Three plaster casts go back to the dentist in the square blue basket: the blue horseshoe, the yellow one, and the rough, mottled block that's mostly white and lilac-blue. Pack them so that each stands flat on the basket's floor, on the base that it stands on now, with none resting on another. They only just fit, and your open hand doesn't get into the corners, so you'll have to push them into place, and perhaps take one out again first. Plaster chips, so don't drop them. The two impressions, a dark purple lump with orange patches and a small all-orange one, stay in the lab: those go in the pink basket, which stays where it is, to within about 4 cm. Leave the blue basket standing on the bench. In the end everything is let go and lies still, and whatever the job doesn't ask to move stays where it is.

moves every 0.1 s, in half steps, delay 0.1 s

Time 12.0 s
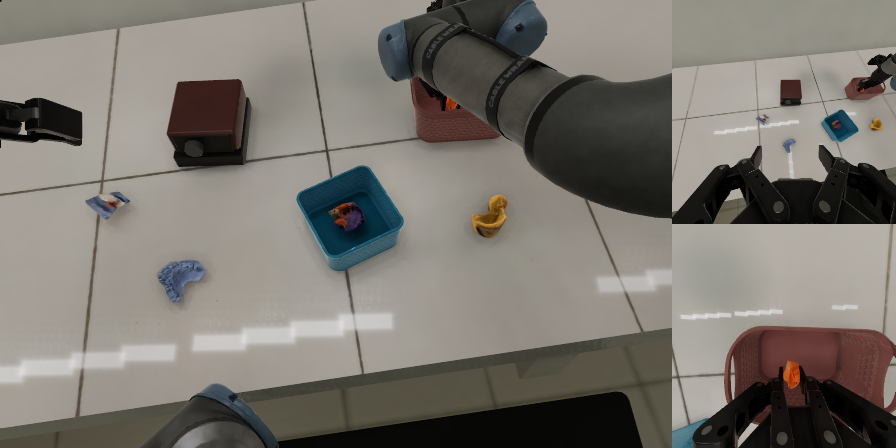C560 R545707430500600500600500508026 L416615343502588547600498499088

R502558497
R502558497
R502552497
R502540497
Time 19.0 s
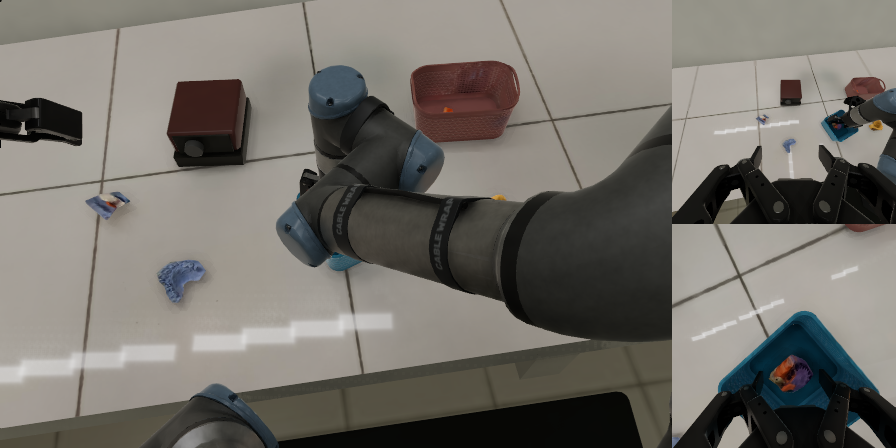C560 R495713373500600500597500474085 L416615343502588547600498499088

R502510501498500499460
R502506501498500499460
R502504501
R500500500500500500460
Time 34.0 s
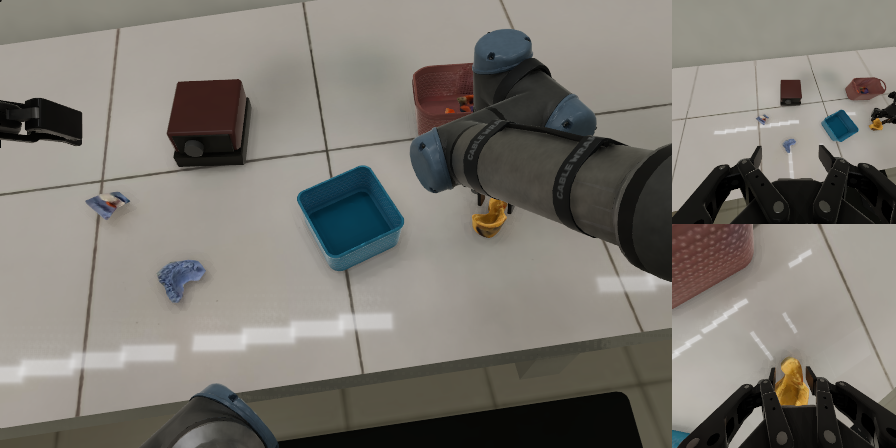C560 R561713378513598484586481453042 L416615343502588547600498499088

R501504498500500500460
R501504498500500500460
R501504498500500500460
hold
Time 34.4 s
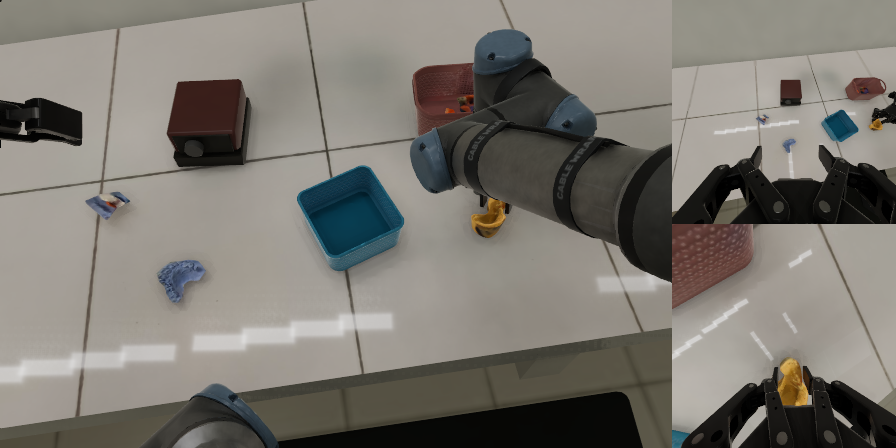C560 R561713378513598485586481453042 L416615343502588547600498499088

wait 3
R501468498
R501434498
R493402496
R480378498
R458378489
R436384484
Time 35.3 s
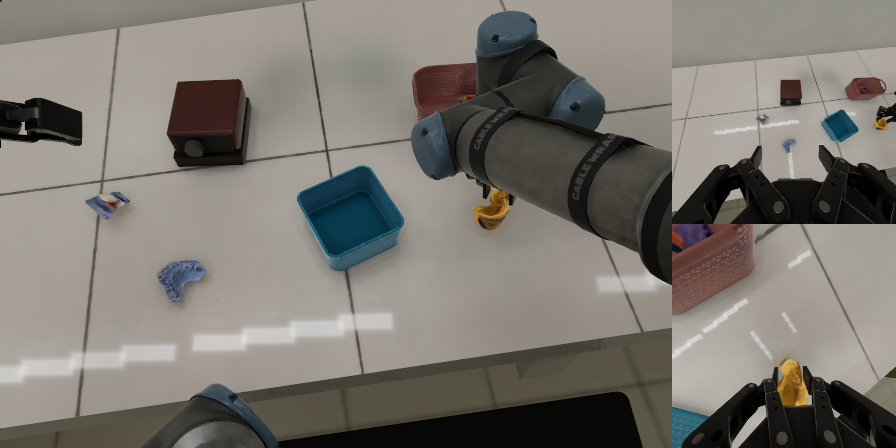C560 R560702377514598484586480453042 L416615343502588547600498499088

R442414485
R456442488
R472466493
R486482496
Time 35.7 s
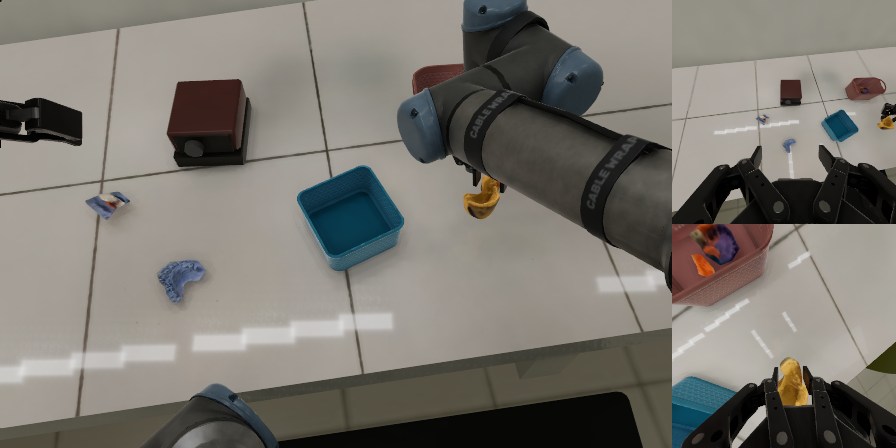C560 R553692375514598484586480453042 L416615343502588547600498499088

R494492499
hold
R502504501
R503506502
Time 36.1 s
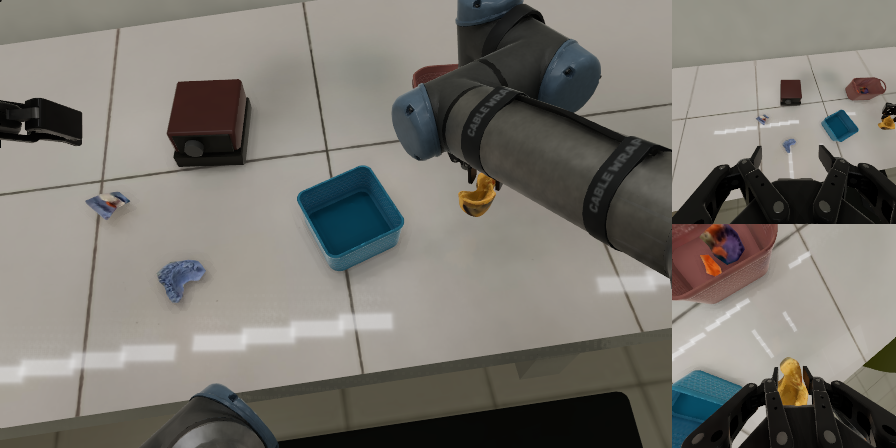C560 R552690375513598484586481453042 L416615343502588547600498499088

R503506502
R503506502
R504506500
R503506499
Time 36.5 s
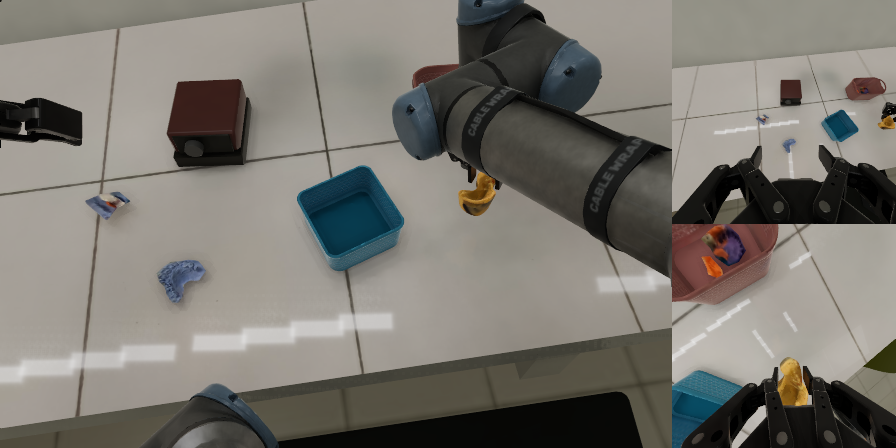C560 R552691375513598485586481452042 L416615343502588547600498499088

R503504499
hold
hold
hold
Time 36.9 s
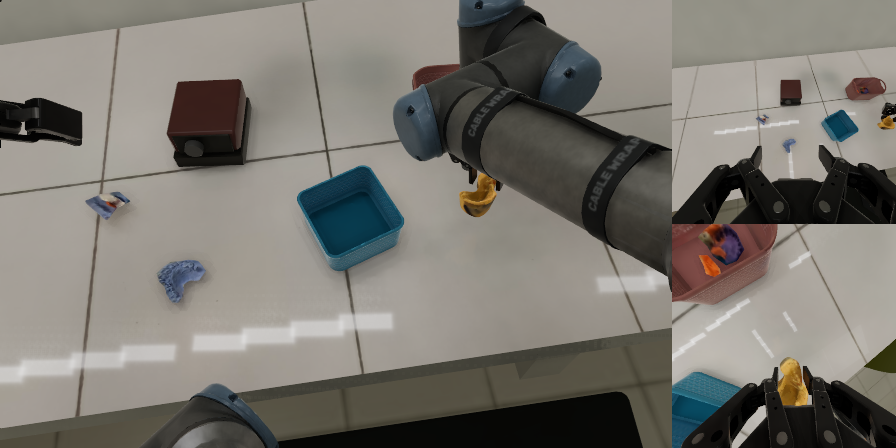C560 R552691375514598484586481452042 L416615343502588547600498499088

hold
R498498499
R494500499500504500490
R488500500502510501490
R479500500504516500490
R470502499504524500490
R463502500506532501490
R455504497506538501490
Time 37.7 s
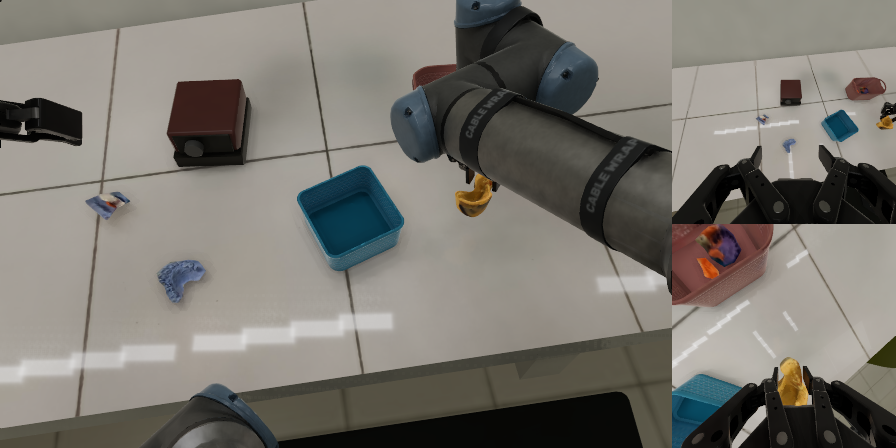C560 R550691375512598485582481446042 L416615343502588547600498499088

R449504496508544502490
R440506496508550502490
R434506494510556503490
R431506492510560503490
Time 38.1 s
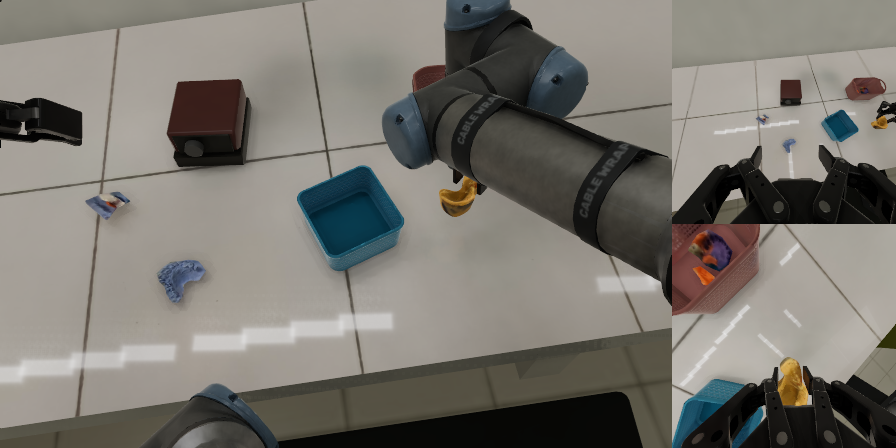C560 R544692375509599486570484431042 L416615343502588547600498499088

R424506491510564503490
R421506489508568502490
R417504487507572504490
R416504486507574504490
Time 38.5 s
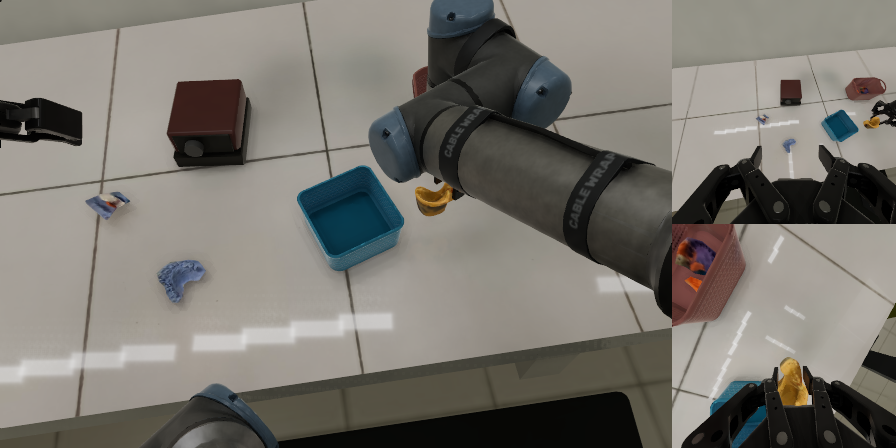C560 R536692374505599488552487416042 L416615343502588547600498499088

R413504482504576505490
R411504481504576505490
R411504479501578505490
R412502477500578507490
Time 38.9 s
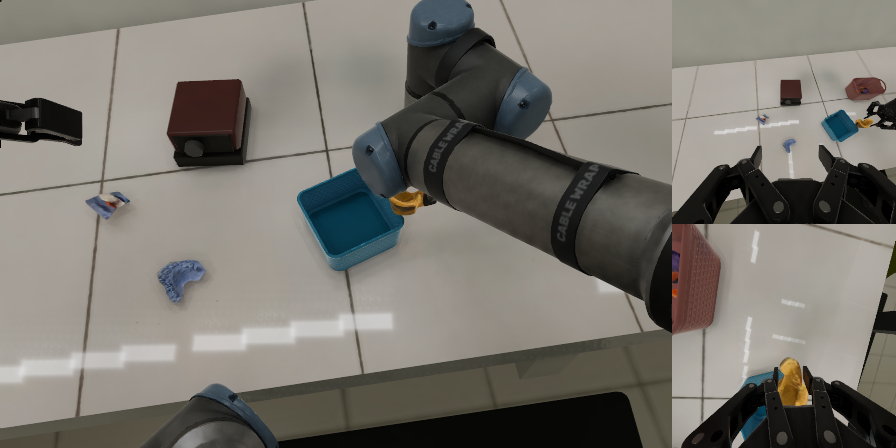C560 R525693372499599490519490402042 L416615343502588547600498499088

R413502475499576506490
R413502475498576508490
R415500474496574507490
R418500474496572507490
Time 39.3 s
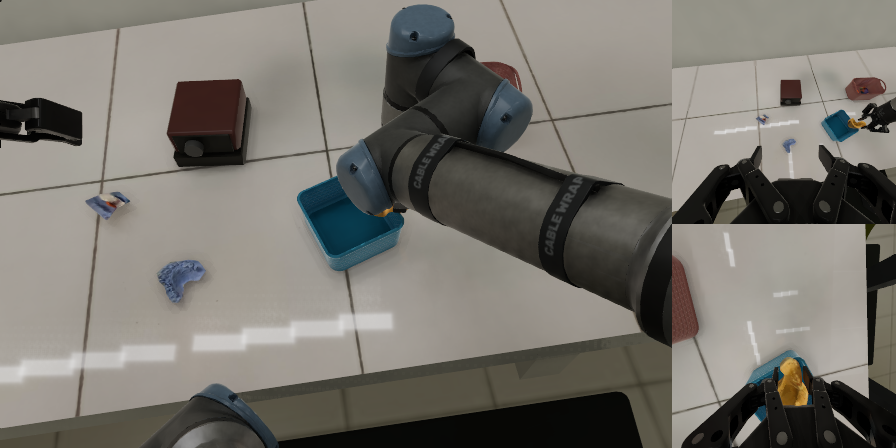C560 R514693369493599491488490401042 L416615343502588547600498499088

R421500473494568506490
R426500471494566506490
R431498472493562508490
R435498472492558507490
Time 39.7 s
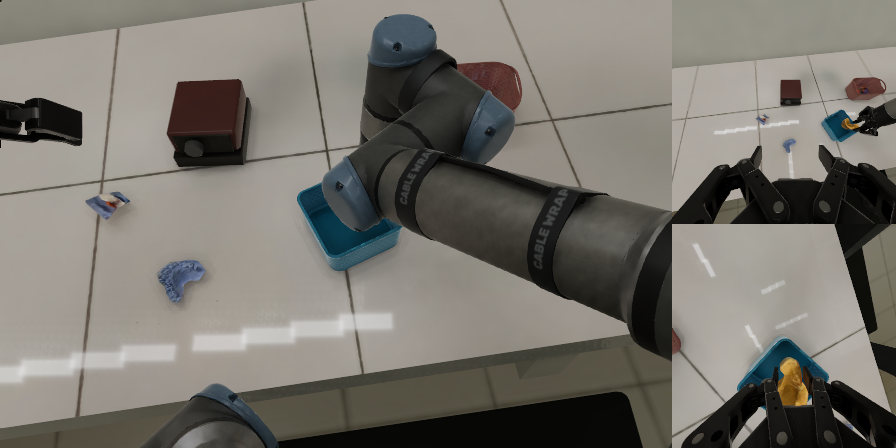C560 R506693366489599491463488408042 L416615343502588547600498499088

R441498475492552507490
R447498476493546505490
R454498480493540505490
R462498483494534503490
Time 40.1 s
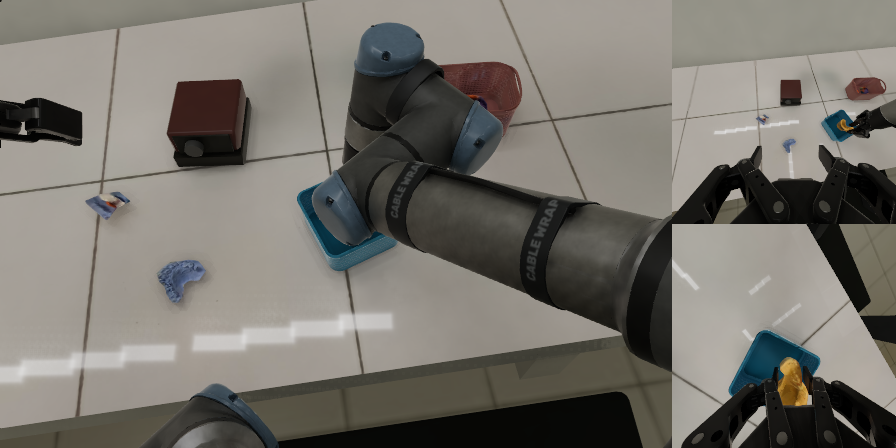C560 R499693363485598491444484419042 L416615343502588547600498499088

R469498487496526502490
R476500489496520502490
R485500494499512502490
R491500495499506502490
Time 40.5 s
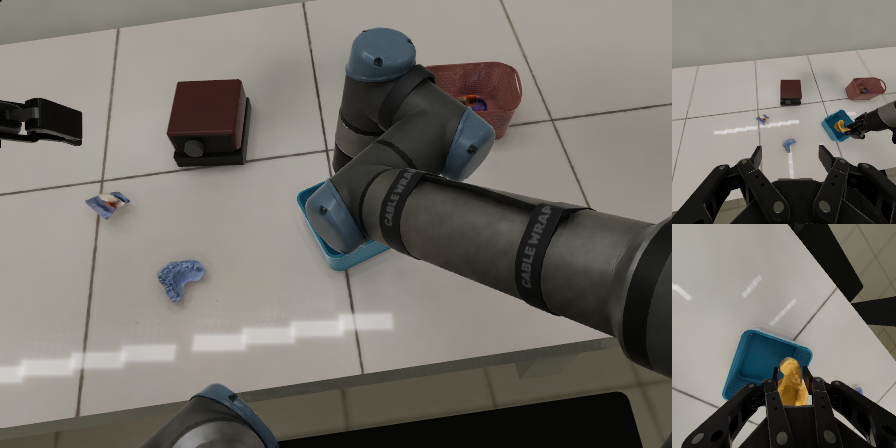C560 R495693361482598491434482427042 L416615343502588547600498499088

R495500497
hold
hold
hold
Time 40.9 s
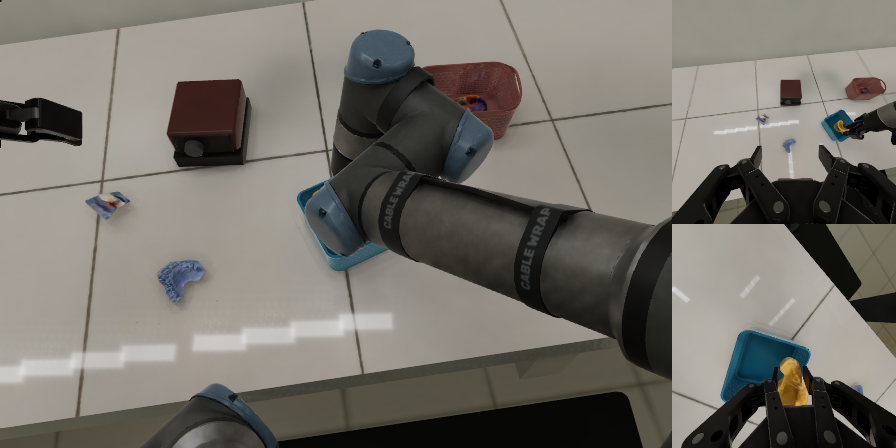C560 R494693361482598491433481428042 L416615343502588547600498499088

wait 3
R500512500
R502524501
R502534501
R503544499
R503548499
R503550499
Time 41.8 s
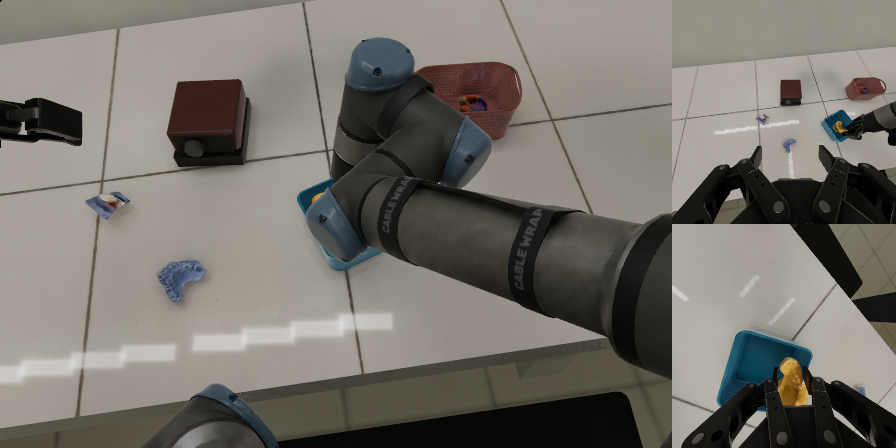C560 R494697361482598491434481428042 L416615343502588547600498499088

R503552499
R503552499
R501552498
R502552497
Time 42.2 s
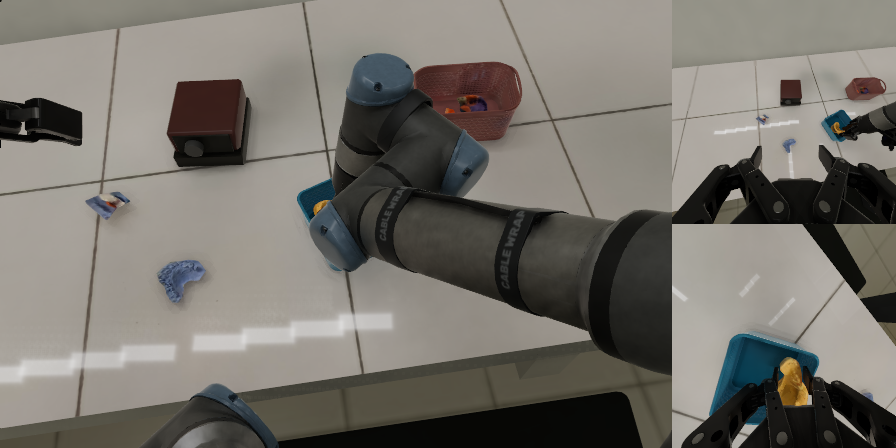C560 R494703361482598491434481428042 L416615343502588547600498499088

R502552497
R502550497
R500550496
R500542493
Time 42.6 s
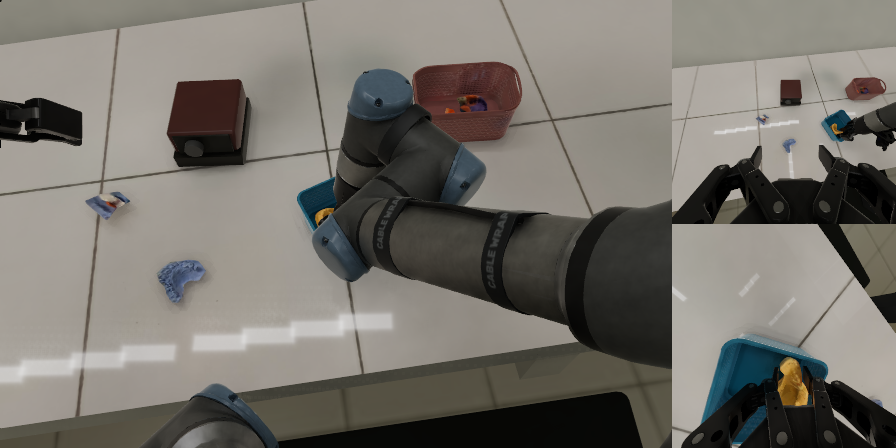C560 R495709360482598491434481428042 L416615343502588547600498499088

R498534487
R499522490
R498514492
R500508496500502500514
